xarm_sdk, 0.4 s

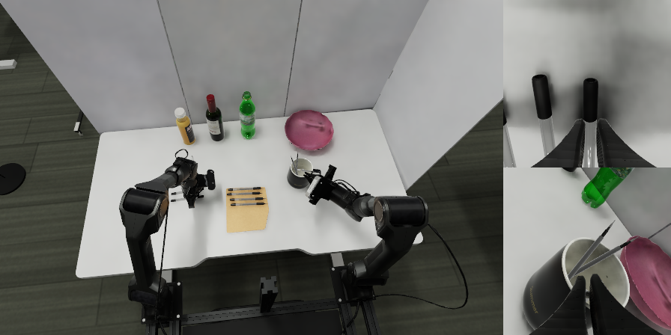R 348 -204 115, 76 53 -39, 65 -53 55, 3. L 348 218 14, -2 8 -100, -100 -7 1, 8. Camera -133 16 1063, 49 -2 -87, -8 -100 -2
right.set_servo_cartesian([348.3, -203.7, 114.7, 125.6, -47.7, 96.9])
right.set_gripper_position(22)
left.set_servo_cartesian([347.8, 218.3, 14.0, 179.5, 4.9, -86.0])
left.set_gripper_position(71)

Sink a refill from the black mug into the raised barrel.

right.set_servo_cartesian([339.2, -203.8, 127.5, 125.9, -47.8, 96.6])
right.set_gripper_position(0)
left.set_servo_cartesian([345.7, 217.9, 26.8, 182.1, 4.2, -83.7])
left.set_gripper_position(0)
